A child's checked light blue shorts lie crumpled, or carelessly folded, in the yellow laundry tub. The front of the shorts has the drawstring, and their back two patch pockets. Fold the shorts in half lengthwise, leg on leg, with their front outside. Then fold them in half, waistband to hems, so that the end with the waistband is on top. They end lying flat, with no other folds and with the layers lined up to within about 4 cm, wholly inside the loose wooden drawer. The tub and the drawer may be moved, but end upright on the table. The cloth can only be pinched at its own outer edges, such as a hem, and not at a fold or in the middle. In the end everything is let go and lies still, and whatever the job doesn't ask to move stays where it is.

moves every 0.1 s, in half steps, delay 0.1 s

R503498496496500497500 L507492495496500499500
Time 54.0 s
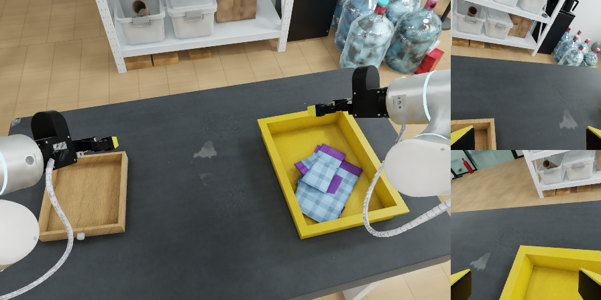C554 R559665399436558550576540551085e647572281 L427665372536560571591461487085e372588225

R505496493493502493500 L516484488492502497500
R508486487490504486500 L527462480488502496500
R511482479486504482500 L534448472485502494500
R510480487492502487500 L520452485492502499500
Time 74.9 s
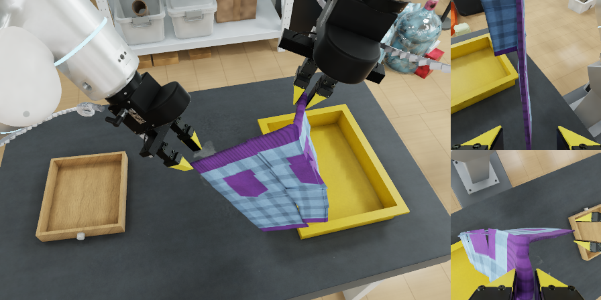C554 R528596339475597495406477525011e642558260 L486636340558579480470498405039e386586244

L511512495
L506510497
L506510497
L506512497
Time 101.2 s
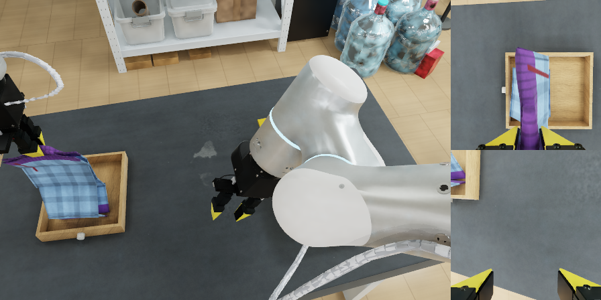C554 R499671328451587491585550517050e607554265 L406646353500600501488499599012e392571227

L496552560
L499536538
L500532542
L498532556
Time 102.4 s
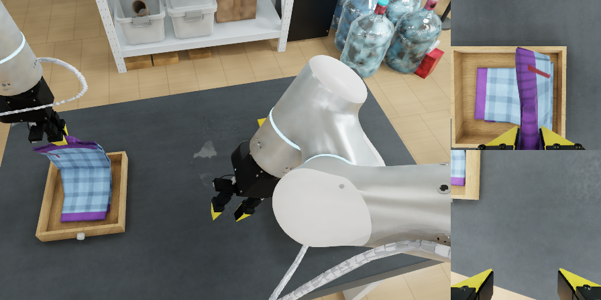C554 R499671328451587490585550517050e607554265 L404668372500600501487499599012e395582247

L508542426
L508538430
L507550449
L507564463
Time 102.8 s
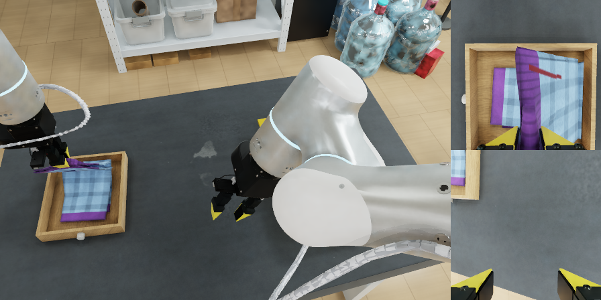C554 R499671328451587490585550517050e607554265 L405675362500600502487498599012e391579240

L506568469
L506572471
L504574474
L503568476
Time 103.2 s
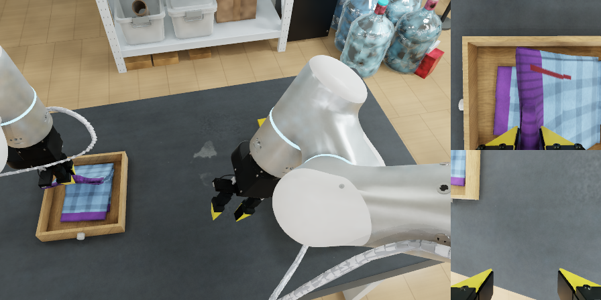C554 R499671328451587490585550517050e607554265 L406688358500600502487498599012e389580239

L507568465
L510562459
L510548461
L505540466
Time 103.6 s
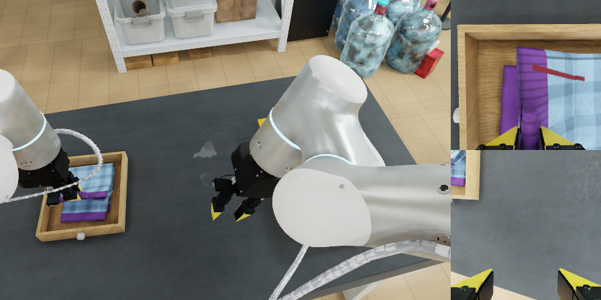C554 R499671328451587490585550517050e607554265 L407699352500600500488500599012e387582239

L503536476
L503536476
L504526482
L504522488
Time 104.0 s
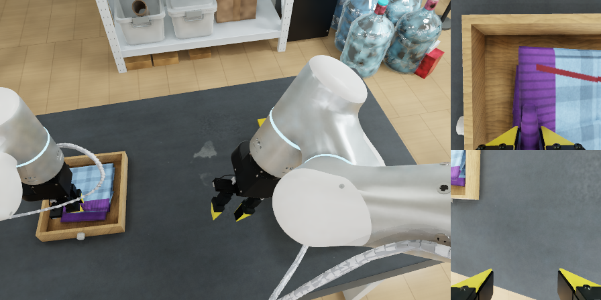C554 R499671328451587490585550517050e607554265 L407705348500600500487500599012e386582238

L505520493
L505522491
L505522491
L505518493
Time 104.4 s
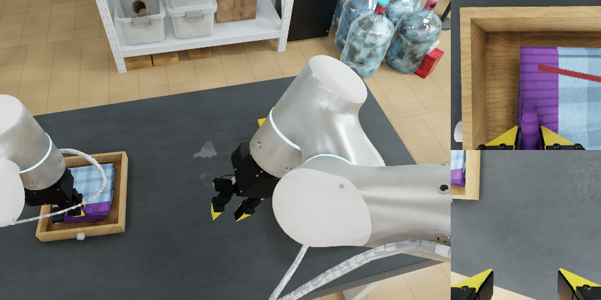C554 R499671328451587490585550517050e607554265 L407708348500600501487499599012e385583239

L503514494
L505512495
L505514497
L505516495
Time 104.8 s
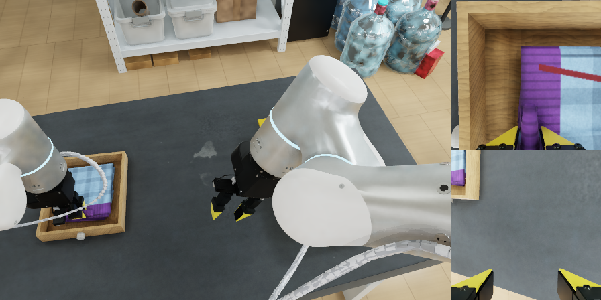C554 R499671328451587491585550517050e607554265 L407710347500600501487499599012e385584239

L503512494
L503506494
L504504499
L504504499
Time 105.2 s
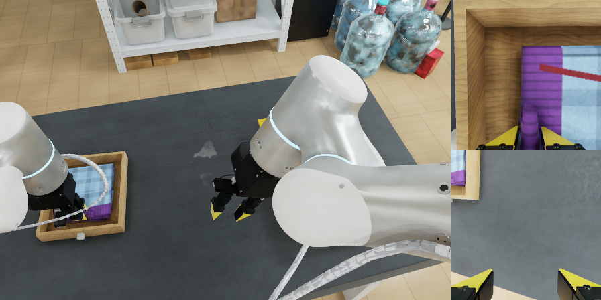C554 R499671328451587491585550517050e607554265 L407711347500600500487500599012e385584240

L502502498
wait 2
L502502498500500500514
L502502498500500500513
L500500500500500500509
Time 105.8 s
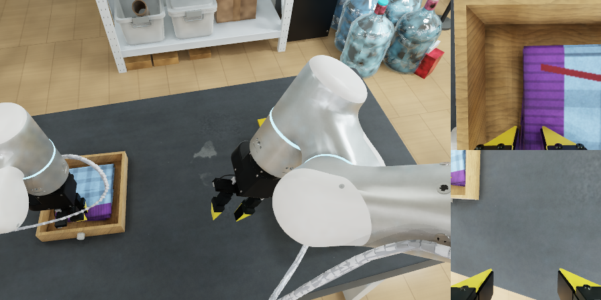C554 R499671328451587490585550517050e607554265 L408711347500600500487500599022e385584240

hold
hold
hold
L500486500
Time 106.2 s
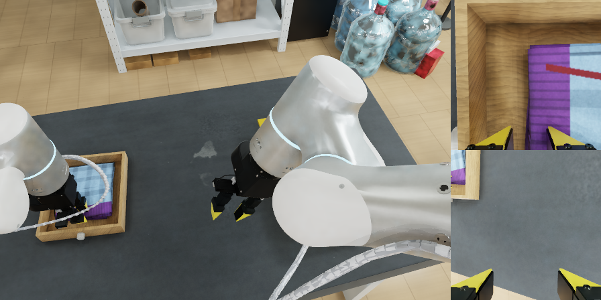C554 R499671328451587490585550517050e607554265 L408711347500600500487500599023e385584239

L500472500
L499440506500500500510
L501416510502500500510
L507390521504500499518
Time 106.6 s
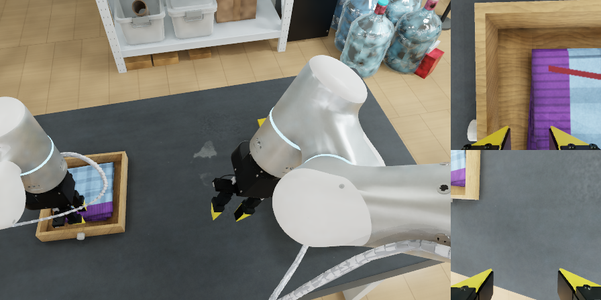C554 R499671328451587490585550517050e607554265 L408704345500600498488502599032e386581237

L514376526504500499513
L520372533506500501519
L523372538506500501513
L523382536506500499509
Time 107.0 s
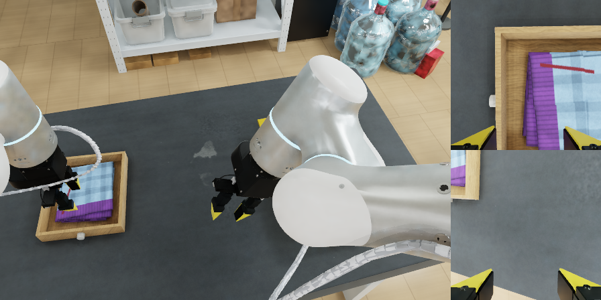C554 R499671328451587490585550517050e607554265 L411683348500600497487503599055e389576233

L522392533506500499500
L515420524
L511442520
L507470511
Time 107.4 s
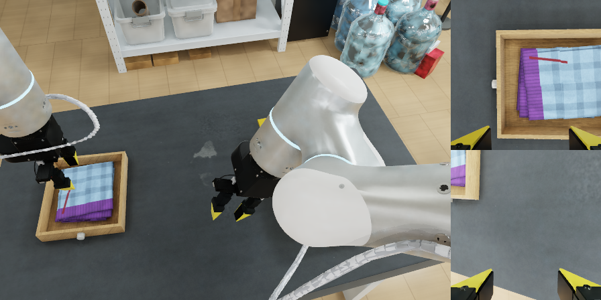C554 R499671328451587490585550517050e607554265 L414668352500600499487501599058e391574231

L503486506
L504494503
L504494503
L504494503
L502496502
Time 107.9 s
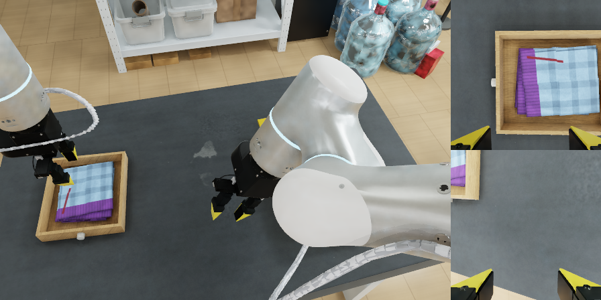C554 R499671328451587490585550517050e607554265 L414666353500600500487500599058e391574231

hold
hold
hold
hold
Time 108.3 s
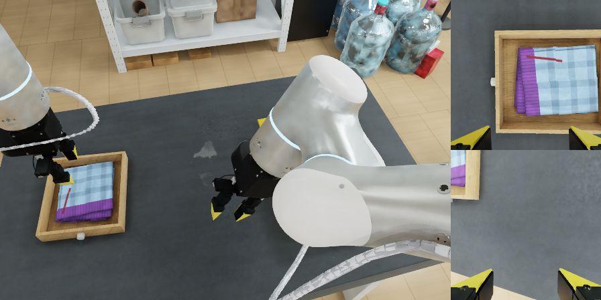C554 R499671328451587490585550517050e607554265 L414666353500600500487500599058e392574231

hold
hold
hold
hold
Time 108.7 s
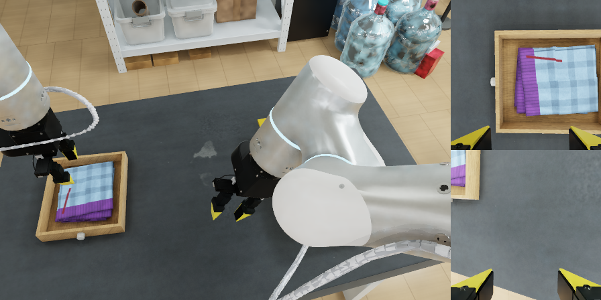C554 R499671328451587490585550517050e607554265 L414666353501600500487500599058e392574231

hold
hold
hold
hold
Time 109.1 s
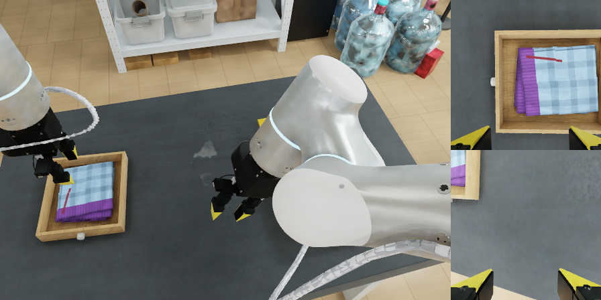C554 R499671328451587490585550517050e607554265 L414666353501600500487500599058e392574231

done
